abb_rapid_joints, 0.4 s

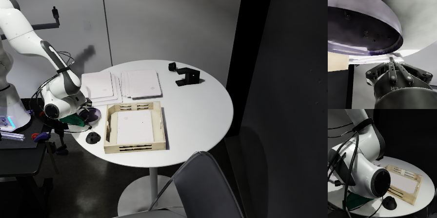R joints 1 9 -27 -146 67 107 -149, 409 20 35, 18 85 -50, -97 25 7, 2. Camera 828 -1202 1006, 0 76 -65, 100 0 0
MoveAbsJ [0.7,8.9,-26.8,-145.9,66.9,106.6,-149.4], vmax, fine, tool0;
g_MoveTo 2.1;

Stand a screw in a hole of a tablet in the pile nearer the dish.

MoveAbsJ [0.7,9.0,-26.8,-145.9,67.0,106.6,-149.5], vmax, fine, tool0;
g_MoveTo 17.1;
